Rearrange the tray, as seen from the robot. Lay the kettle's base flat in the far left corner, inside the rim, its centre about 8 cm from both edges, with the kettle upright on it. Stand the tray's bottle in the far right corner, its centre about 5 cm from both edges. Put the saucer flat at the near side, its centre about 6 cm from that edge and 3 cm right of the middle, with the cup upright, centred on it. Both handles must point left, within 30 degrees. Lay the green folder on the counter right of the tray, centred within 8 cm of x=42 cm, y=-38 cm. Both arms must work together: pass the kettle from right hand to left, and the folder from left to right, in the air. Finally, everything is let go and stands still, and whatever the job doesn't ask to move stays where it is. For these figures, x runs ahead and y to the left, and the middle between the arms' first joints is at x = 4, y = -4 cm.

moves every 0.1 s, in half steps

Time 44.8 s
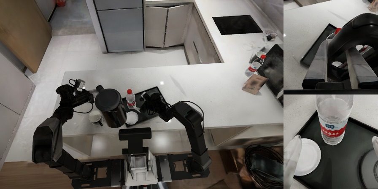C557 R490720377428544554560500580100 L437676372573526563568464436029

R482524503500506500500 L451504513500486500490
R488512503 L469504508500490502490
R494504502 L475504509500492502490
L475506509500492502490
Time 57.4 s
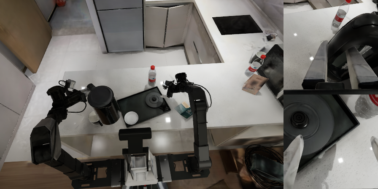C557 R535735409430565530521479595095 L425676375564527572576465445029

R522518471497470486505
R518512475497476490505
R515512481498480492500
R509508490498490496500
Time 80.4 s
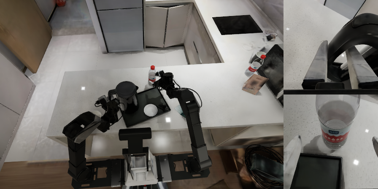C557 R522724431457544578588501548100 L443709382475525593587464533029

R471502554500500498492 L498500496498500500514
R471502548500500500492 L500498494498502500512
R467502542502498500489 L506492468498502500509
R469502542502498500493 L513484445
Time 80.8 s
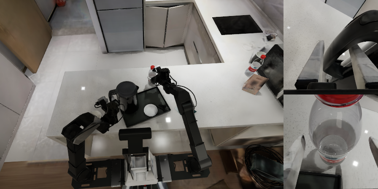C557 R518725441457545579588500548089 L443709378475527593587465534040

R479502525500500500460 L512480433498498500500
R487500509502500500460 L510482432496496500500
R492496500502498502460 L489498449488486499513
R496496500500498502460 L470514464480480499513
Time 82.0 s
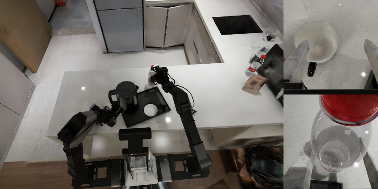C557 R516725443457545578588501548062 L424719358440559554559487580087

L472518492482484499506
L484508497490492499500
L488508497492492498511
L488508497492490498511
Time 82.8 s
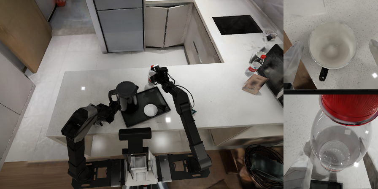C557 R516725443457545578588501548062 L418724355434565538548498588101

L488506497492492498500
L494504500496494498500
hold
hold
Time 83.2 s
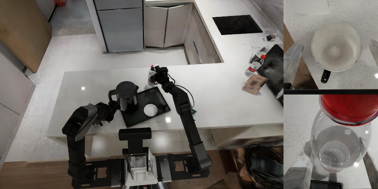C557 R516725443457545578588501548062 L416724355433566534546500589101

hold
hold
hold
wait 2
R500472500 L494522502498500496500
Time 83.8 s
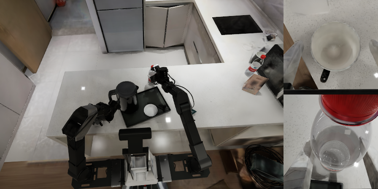C557 R516725443457545578588501548062 L417725355434566534546499589101

R500446500 L486544505494500492500
R500420502 L484548503494500492500
R502396508510500503490 L490542501496500494500
R504388494514500503490 L494536500496500494500
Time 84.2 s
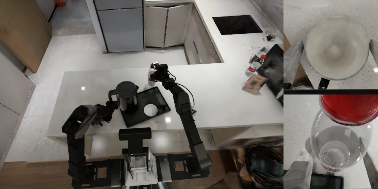C557 R516719441457550575587502549062 L415733356438571532546499589101

R507400476514498503490 L494534500496500494500
R511430455510498503490 L496520500498500496460
R509452442510496503490 L498508500498500500460
R512468435508496500490 L500502500498500500460
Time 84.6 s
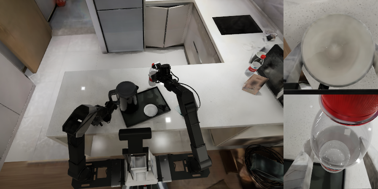C557 R517712432454548575586503551062 L414736356439573532545499589090

R512472435508494500490 L500502500500500500460
R512472439510494501490 L500502500500500500460
R514472441512496501490
R510492461510498503490
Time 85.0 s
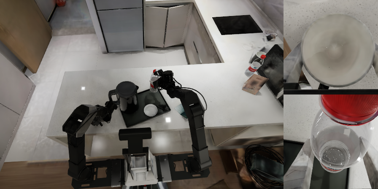C557 R519713419452548573584502554062 L414736356439573531545499589090

R505512480508500502490
R504506498508500500490
R504508504508500500490
R503500510512502503490
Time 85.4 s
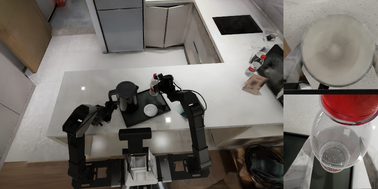C557 R519720416451549572584503555062 L414736356439573531545499589090

R503502510512502503490
R504494508508502500490
R503490510508502500490
R503484512510502501490
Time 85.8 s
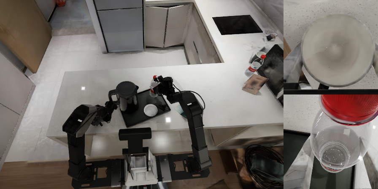C557 R519724416451549572584503555062 L414736356439573531545499589090

R503486512510502501490
R503490510510502501490
R504496508508502500490
R506500506506502500490
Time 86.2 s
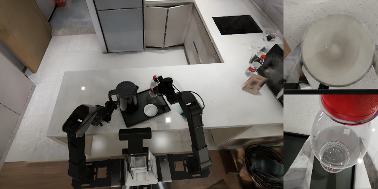C557 R519724417451546574584502555062 L414736356439573531545499589090

R506504506
R506504504
R506502504
R508500504
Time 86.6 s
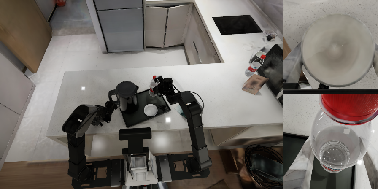C557 R518724417450545574584502555062 L414736356439573531545499589090

R508500502
R506502502
R506500504
R506500504
R506502502
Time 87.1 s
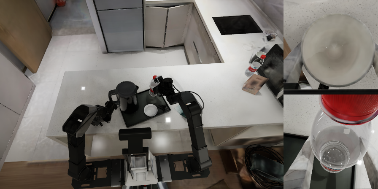C557 R519724417450545574584502555062 L414736356439573531545499589090

R504500502
hold
hold
R502502500500500500535 L500472500
R502500500500500500535 L500442500
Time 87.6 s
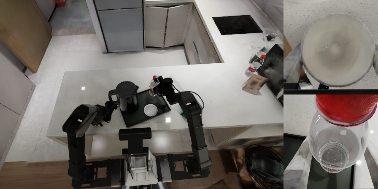C557 R519724418451545575584501554078 L414735355439574529545502589090

R518498475500500500528 L506420502502502500490
R531496452500500500508 L511406511508504498490
R540496436 L538430506510516499490
R540494436 L562454502508526498490
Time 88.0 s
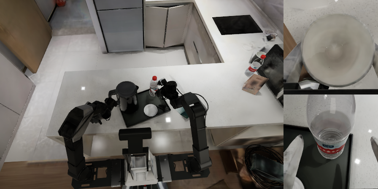C557 R525723409452544576584500554095 L418724355442574533551502586090

R543488442 L576474496506530500490
R549480451 L576480496506530500490
R554468463 L578480499506532500490
R556462471 L576482498506532498490
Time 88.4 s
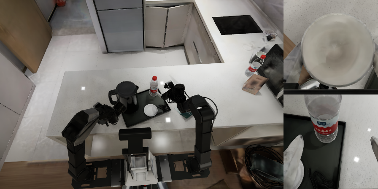C557 R535719401451544576584500554095 L433724354450574544568503573090

R556462475 L576482498506532498490
R556464475 L576482496506532498490
R535480484 L578482497506532496490
R513492491 L580484499506532496490
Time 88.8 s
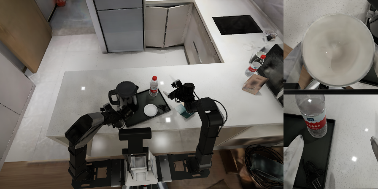C557 R545712399452543576585500553095 L448723353461574554583503556090

R496504494 L580484499506532496490
R494506494 L580482499506532496490
R494504494 L580482501506532496490
R494504494 L582482501506532496490
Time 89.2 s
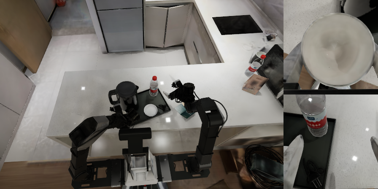C557 R545713398452544576585500553095 L463724352474575561593503536090

R496504496 L582482505506534494490
R496502498 L582482509506536494490
L579480515506538494490
L577480517506538494490
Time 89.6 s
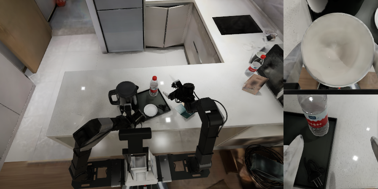C557 R544713398451544575584501554095 L478724353492575565600503508090

L573478520506538492490
L571476522506538492490
L564476528506536492490
L560476534506536492490
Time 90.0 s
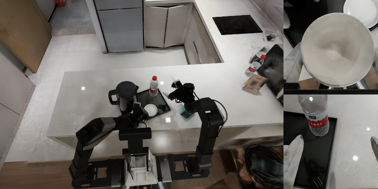C557 R544713398451544575584501554095 L491725356513576564598502478090

L552474539506536494490
L548474543506536494490
L545472545506534492490
L543472547507534490490
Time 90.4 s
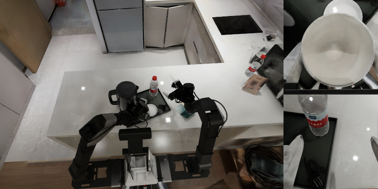C557 R544713398451544575584501554095 L500725362531576557588501452090

L541470549506536492490
L541470551506536492490
L541470551506536492490
L541472549506536494490
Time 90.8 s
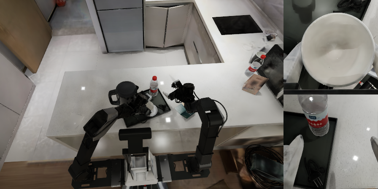C557 R544713398451544575584501554095 L508725369547576546570500429090

L539480548504534494490
L539486548504534494490
L526502536506520494490
L515512521506506494490
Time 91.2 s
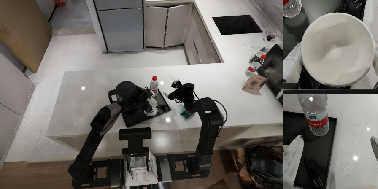C557 R544713398451544575584501554095 L513729376555575536555499417090

L510510509504502496490
L508492506504502496490
L508484506506500494490
L510482509508500492490
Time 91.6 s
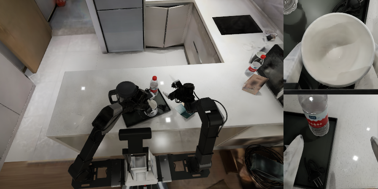C557 R544713398451544575584501554095 L513734376556575535555499416090

L508486506506500494490
L504492502
L504496502
L502500502
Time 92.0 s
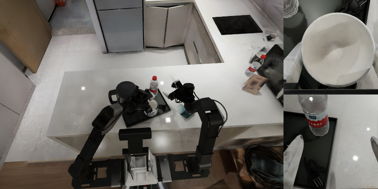C557 R544713398451544575584501554095 L514734377557573536555499416090

L502502500
hold
hold
hold
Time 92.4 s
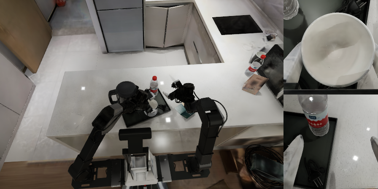C557 R544713398451544575584501554095 L514734377558573537554499416090

hold
hold
L498500500502500502514
L498500500500500502511
L498500500500500500509
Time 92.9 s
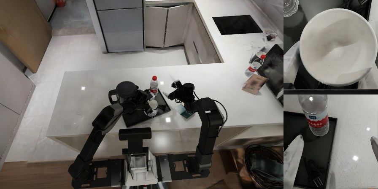C557 R544713398451544575584501554095 L514736377557574537555500416099

L502492500
L504490500
L504492502
L504492502
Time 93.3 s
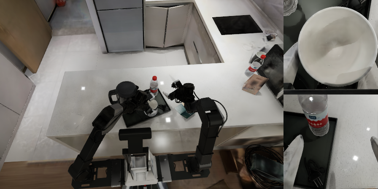C557 R544713398451544575584501554095 L514736376557574536555499416100

L506470504502496498500
L508446506502490500500
L506434498502490498500
L507434484504492496500
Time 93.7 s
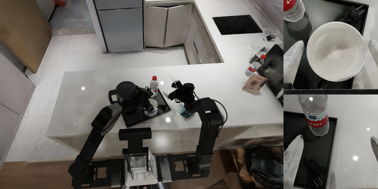C557 R544713398451544575584501554095 L515726377556572541559500420100

L494452466504494498500
L487466449502496496500
L481472443502496496500
L479472443504498496500
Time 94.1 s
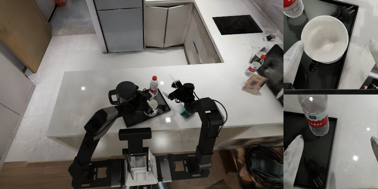C557 R544713398451544575584501554095 L512719368556570544562500422100

L481472445504498496500
L485478455502498496500
L488482463502498496500
L491490479
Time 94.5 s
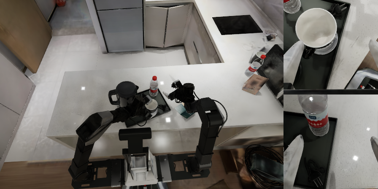C557 R544713398451544575584501554095 L510715360557567546563500422100

L493494482
L493494484
L495492482502498498500
L495492484
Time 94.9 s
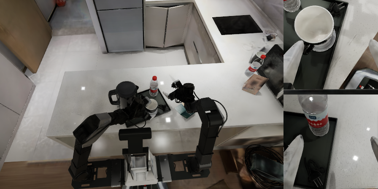C557 R544713398451544575584501554095 L509714357558566547564500423100

L495494484
L495494486
L495494486
L497496490502498500500
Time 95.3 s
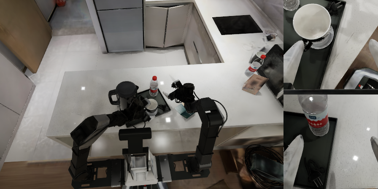C557 R544713398451544575584501554095 L508712355558566548564500423100

L498498494
hold
hold
hold
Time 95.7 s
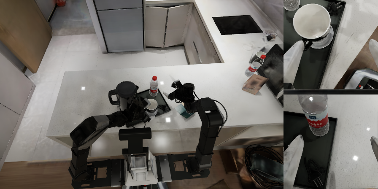C557 R544713398451544575584501554095 L508712354558566549564500423100

hold
hold
hold
hold
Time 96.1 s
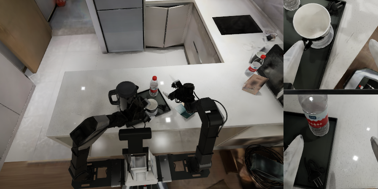C557 R544713398451544575584501554095 L508712354557566549564500423100

hold
hold
hold
hold
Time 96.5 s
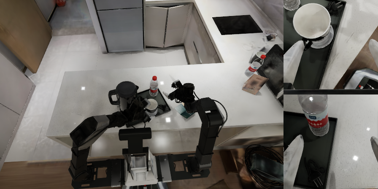C557 R544713398451544575584501554095 L508712354557566549564500423100

hold
hold
hold
hold
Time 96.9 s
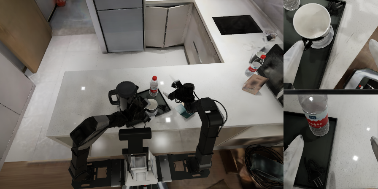C557 R544713398451544575584501554095 L508712354557566549564501423100

done
